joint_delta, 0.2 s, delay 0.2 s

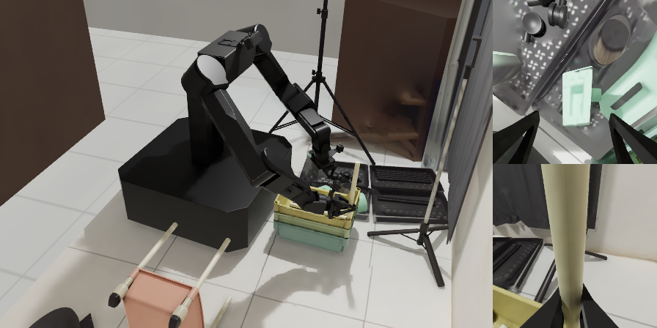R joints -51 20 110 -62 -92 -25 -41, 664 -86 248, 91 38 -15, 39 -92 -1, 13. L joints 22 -27 -49 82 117 79 6, 465 246 139, 15 19 -97, 77 -64 -1, 76. Torso joints 312. Base. Camera 889 -1524 1403, -35 75 -56, 91 42 0

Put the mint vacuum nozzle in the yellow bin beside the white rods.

R495503500487496490509487 L499503500491500494500500 B500500500
